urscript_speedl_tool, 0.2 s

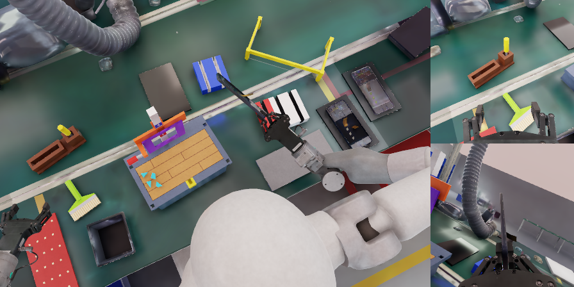R 128 837 334, -76 -29 59, 65 -49 59, 7. L -455 822 80, -4 58 81, 100 0 5, 70. Camera 1037, 0 96 29, 100 0 0

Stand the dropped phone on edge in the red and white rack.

speedl(in_tool([-0.125, 0.044, -0.040, -0.71, -0.84, 0.79]), a=5) # right
rq_move(255) # right
speedl(in_tool([0.000, 0.000, 0.000, 0.00, 0.00, 0.00]), a=5) # left
rq_move(0) # left
